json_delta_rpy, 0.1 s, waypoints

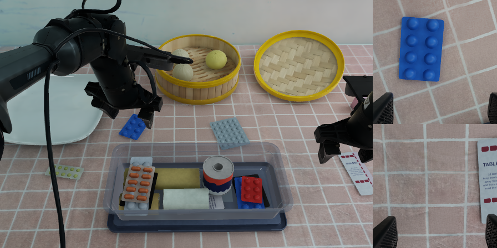R 353 -246 88, 17 0 -99, 0 -100 0, 66. L 464 139 80, 23 -7 -97, -33 -94 -1, 70. Camera 19 40 526, 69 -2 -73, -2 -100 0

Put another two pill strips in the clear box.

{"right": {"position": {"x": 16.5, "y": -72.4, "z": -40.0}, "rotation": {"roll": 0.0, "pitch": -5.2, "yaw": 5.4}}, "left": {"position": {"x": 40.2, "y": 7.2, "z": -30.0}, "rotation": {"roll": -0.4, "pitch": -0.7, "yaw": -3.2}}}
